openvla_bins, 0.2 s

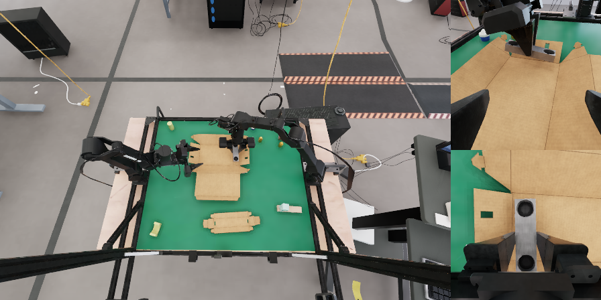R 56 8 1072, -5 65 76, -100 0 -7, 30. L -134 35 1006, 93 -9 36, 24 88 -40, 79. Camera 1027, -1 -41 -91

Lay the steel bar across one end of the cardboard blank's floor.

130 131 136 107 139 133 57 128 128 128 128 128 128 255
